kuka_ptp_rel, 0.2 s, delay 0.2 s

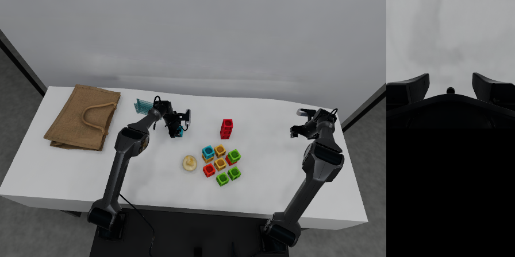R joints -29 129 -97 7 53 -25, 443 -481 131, 17 -1 -99, 4 100 0, 69. L joints -16 151 -117 -17 56 80, 480 104 30, 3 -28 -96, 100 4 1, 44. Camera -121 2 1101, 50 2 -86, 7 -100 2

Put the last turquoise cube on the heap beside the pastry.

R: GRIP(70.2)
L: PTP_REL {A1 -0.59, A2 -2.77, A3 0.30, A4 0.80, A5 2.65, A6 -1.63}
L: GRIP(28.5)
